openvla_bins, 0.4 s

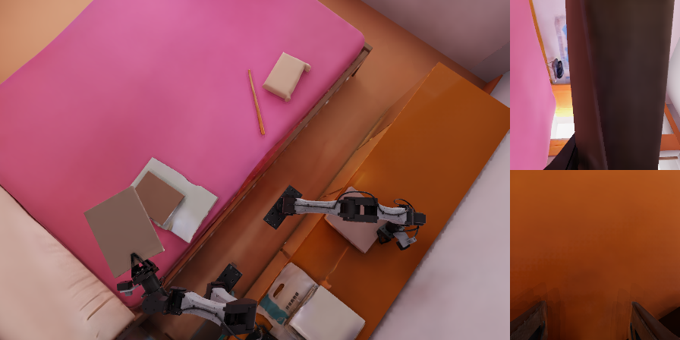R 620 326 1344, 1 73 68, -86 36 -37, 55. L -435 315 1035, -54 -83 12, 1 -15 -99, 21. Camera 1728, 0 -19 -98

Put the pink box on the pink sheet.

110 116 130 151 111 126 140 128 128 128 128 128 128 0
